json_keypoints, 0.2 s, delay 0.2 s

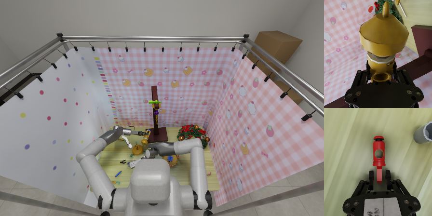R 256 139 27, -18 42 -89, 91 41 1, 22. L 492 99 200, 1 -97 -24, 37 23 -90, 36. Camera -113 -31 1173, 69 0 -72, 0 -100 1
{"right": {"points": [278.2, 89.0, 133.5, 236.8, 130.4, 26.6, 275.3, 147.9, 26.9]}, "left": {"points": [490.5, 215.5, 227.9, 502.6, 105.3, 174.3, 482.0, 92.7, 224.7]}}

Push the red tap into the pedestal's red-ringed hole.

{"right": {"points": [274.9, 93.5, 124.0, 243.2, 139.3, 17.3, 261.4, 147.6, 17.3]}, "left": {"points": [490.4, 215.5, 228.3, 500.5, 104.0, 179.8, 484.1, 93.9, 219.6]}}
